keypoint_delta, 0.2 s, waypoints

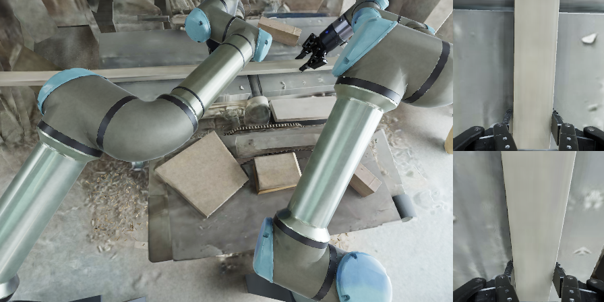R 368 767 762, -50 86 -8, 16 0 -99, 48. L 27 769 708, -6 100 -1, 17 0 -99, 48. Camera 799, 9 90 43, 99 -10 0

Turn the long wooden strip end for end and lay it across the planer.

R501504501507499461494500540 L502505500493500539507500459
